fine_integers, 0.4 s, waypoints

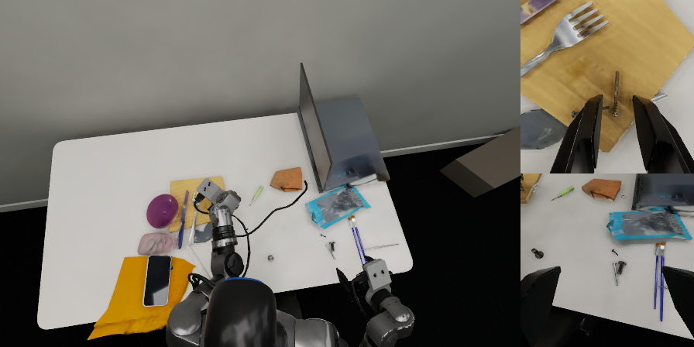R 162 -265 194, 72 35 -60, 40 -92 -6, 82. L 370 124 41, 29 32 -90, 81 -59 5, 25. Camera 77 -13 1020, 38 0 -93, 3 -100 1
16171,-26532,19432,-25694,-4952,-12641,8180,37037,12393,4136,-25982,-13390,-6127,2508

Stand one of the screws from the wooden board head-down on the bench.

16172,-26538,19437,-25699,-4957,-12643,8180,36849,12161,3663,-26206,-13038,-6185,1690
